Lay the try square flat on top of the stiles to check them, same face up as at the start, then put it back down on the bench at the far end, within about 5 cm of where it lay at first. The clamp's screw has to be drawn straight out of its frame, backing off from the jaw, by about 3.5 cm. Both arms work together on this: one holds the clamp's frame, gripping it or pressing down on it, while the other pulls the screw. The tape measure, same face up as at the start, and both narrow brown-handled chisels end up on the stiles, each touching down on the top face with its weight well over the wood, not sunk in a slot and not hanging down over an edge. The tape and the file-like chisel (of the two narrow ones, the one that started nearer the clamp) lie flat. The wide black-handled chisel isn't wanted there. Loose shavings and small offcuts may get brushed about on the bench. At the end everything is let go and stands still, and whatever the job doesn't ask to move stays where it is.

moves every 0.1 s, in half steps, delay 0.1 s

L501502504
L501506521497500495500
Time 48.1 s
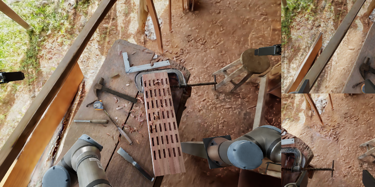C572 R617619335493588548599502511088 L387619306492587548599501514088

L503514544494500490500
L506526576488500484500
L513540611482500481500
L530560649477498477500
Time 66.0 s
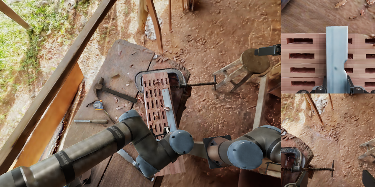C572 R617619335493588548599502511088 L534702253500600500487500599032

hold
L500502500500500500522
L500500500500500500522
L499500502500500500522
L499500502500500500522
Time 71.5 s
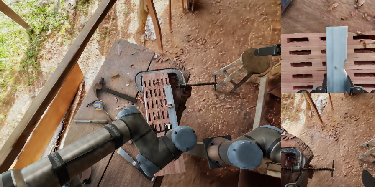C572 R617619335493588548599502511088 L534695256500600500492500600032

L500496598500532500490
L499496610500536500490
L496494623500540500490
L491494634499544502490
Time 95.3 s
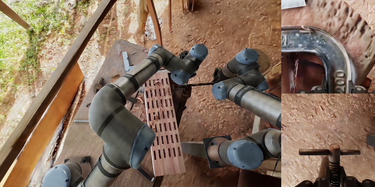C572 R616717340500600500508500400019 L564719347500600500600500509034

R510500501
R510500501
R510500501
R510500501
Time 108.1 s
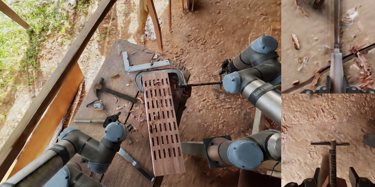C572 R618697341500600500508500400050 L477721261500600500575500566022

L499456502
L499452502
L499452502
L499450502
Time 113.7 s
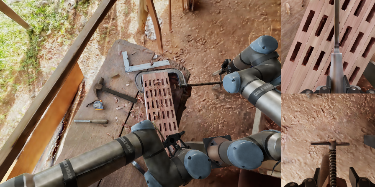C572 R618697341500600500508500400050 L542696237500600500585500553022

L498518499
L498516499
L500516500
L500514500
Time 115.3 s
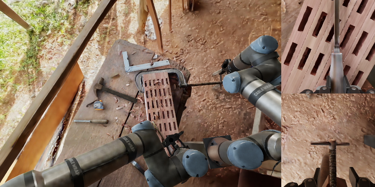C572 R618697341500600500508500400050 L542701237500600500585500553022

L498504499
hold
hold
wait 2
L500500500500500500528
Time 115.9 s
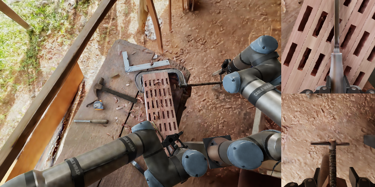C572 R618697341500600500508500400050 L542702237500600500585500553022

L500500500500500500528
L500500500500500500528
L500498500500500500528
L500486500500500500525
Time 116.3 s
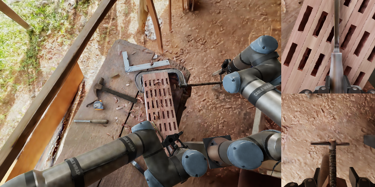C572 R618697341500600500508500400050 L542702237500600500585500553033

L500474500500500500509
L500462500
L502454501
L502462501
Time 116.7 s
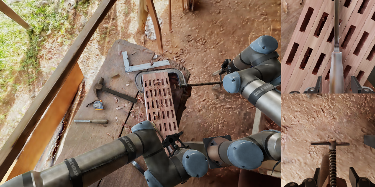C572 R618697341500600500508500400050 L542700237499600500585501553050

L502460501
L502458501
L502454501
L502450501
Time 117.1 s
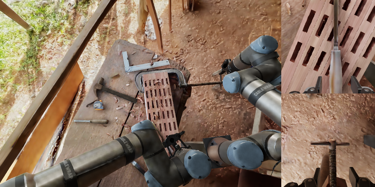C572 R618697341500600500508500400050 L542695237499600500585501553050

L502458501
L502468501
L502480501
L502488501
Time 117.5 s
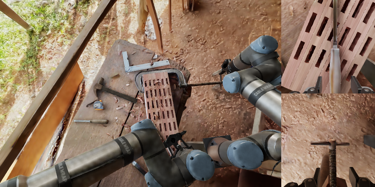C572 R618697341500600500508500400050 L542691237499600500585501553050

L500492500
L500494500
L500496500
hold
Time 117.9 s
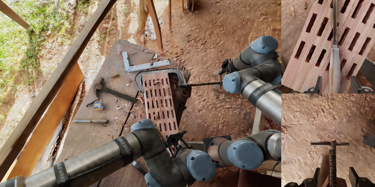C572 R618697341500600500508500400050 L542690237499600500585501553050

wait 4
L495502509500498500500
L478502534500492500500
L452504570500484500500
L416508610500474500500
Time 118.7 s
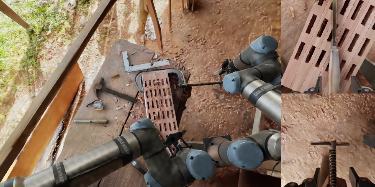C572 R618697341500600500508500400050 L541689238500600500584500554050

L375512646500464500500
L335516673500456500500
L296522685500448500500
L333518643500458500500
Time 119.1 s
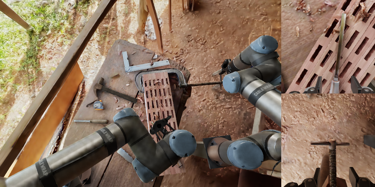C572 R618697341500600500508500400050 L528690255500600500576500565050

L307524638500452500500
L284530626500448500500
L325524595500456500500
L296532588500450500500
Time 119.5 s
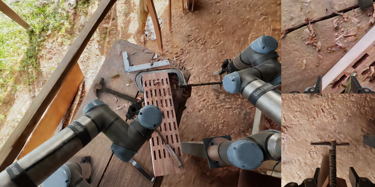C572 R618697341500600500508500400050 L505693273500600500562500579050

L279538573500446500500
L256548558500440500500
L305540538500452500500
L304544519500450500500
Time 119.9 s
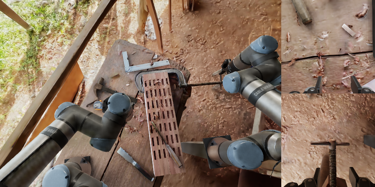C572 R618697341500600500508500400050 L479697283500600500543500590050

L313548503500448500500
L314552489500446500500
L323554479500448500500
L346552471500452500500
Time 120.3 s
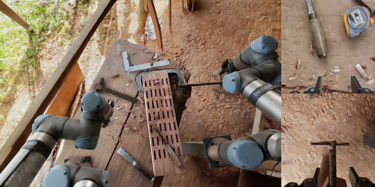C572 R618697341500600500508500400050 L456702285500600500523500597050

L378546469498460499500
L412534472498470499500
L445524481498482499500
L470514488500490500500
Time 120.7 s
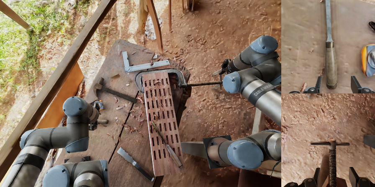C572 R618697341500600500508500400050 L440708282500600500505500600050

L485508494
L493504496
L497504497
hold
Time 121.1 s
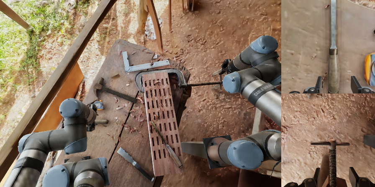C572 R618697341500600500508500400050 L438709281500600500502500600050

hold
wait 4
L500508500
L500518500
L501526498
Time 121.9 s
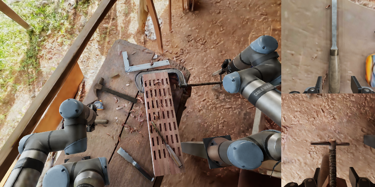C572 R618697341500600500508500400050 L437709280500600500502500600050

L501530498
L501530498
L501528498
L500524500
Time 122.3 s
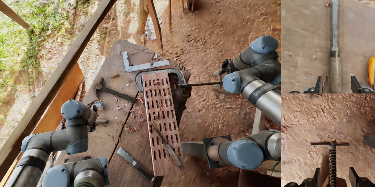C572 R618697341500600500508500400050 L437713280500600500502500600050

L500522500
L500520500
L500520500
L501518498
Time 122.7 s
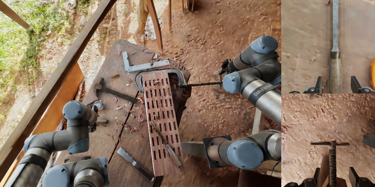C572 R618697341500600500508500400050 L437715280500600500502500600050

L501516498
L501516498
L500514500
L500512500
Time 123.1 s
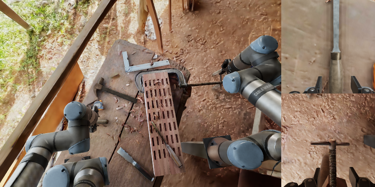C572 R618697341500600500508500400050 L438717280500600500502500600050

L500512500
L500510500
L500510500
L500508500
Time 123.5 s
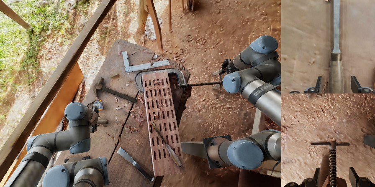C572 R618697341500600500508500400050 L438719280500600500502500600050

L500508500
L500508500
L500508500
L500508500
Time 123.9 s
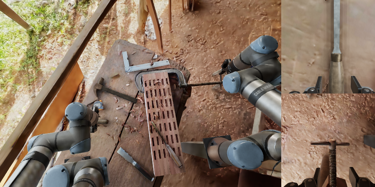C572 R618697341500600500508500400050 L438720280500600500502500600050

L500508500
L500508500
L500508500
L500506500
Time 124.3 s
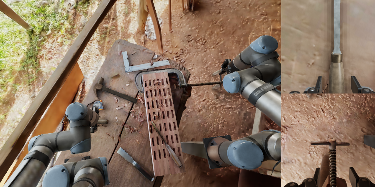C572 R618697341500600500508500400050 L438721280500600500502500600050

L500504500
hold
hold
hold
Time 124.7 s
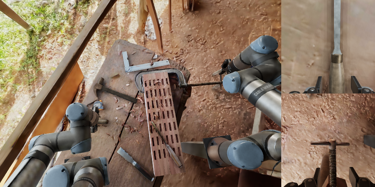C572 R618697341500600500508500400050 L438721280500600500502500600050

hold
L500500500500502500460
L500500500500502500460
L500500500500502500460
hold
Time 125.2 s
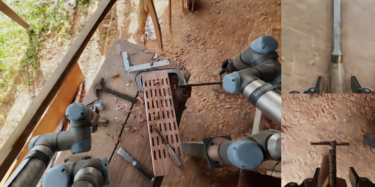C572 R618697341500600500508500400050 L438721280500600500503500600045

L500500500500500500460
L500500500500500500475
L500500500500500500475
L500500500500500500475
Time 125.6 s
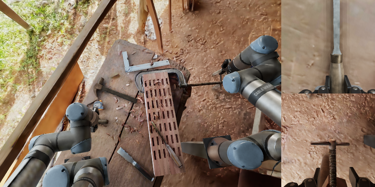C572 R618697341500600500508500400050 L438721280500600500503500600025

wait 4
L500488500
L500476500
L500464500
L499456502
L499462502
L499460502
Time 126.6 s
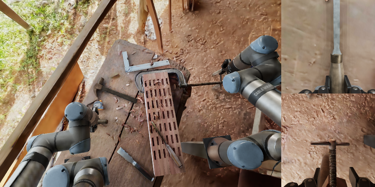C572 R618697341500600500508500400050 L438718280500600500503500600025

L499458502
L499454502
L499450502
L499460502
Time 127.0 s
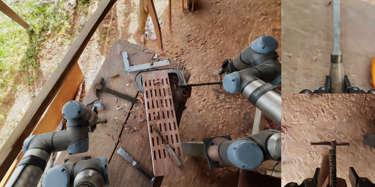C572 R618697341500600500508500400050 L438713280500600500503500600025

L499470502
L499482502
L499490502
L499494502
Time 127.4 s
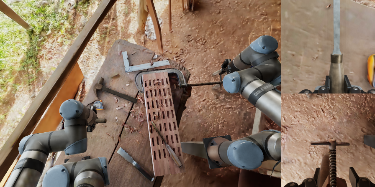C572 R618697341500600500508500400051 L438710280500600500503500600025

L499496502
hold
hold
hold
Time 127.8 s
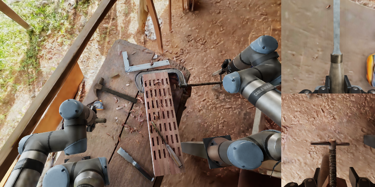C572 R618697341500600500508500400051 L437709280500600500503500600025

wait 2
L506498500
L520494503500508500490
L544488506500518500490
L575480508500530500490
L608472507498544499490
L641464501498556499490
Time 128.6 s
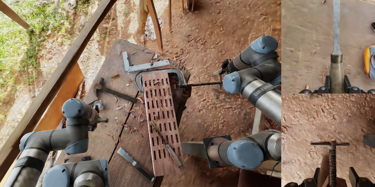C572 R618697341500600500508500400051 L442707281500600500509500600025

L672458491498566499490
L702454474500574500490
L727452452500580500490
L742452425500584500490
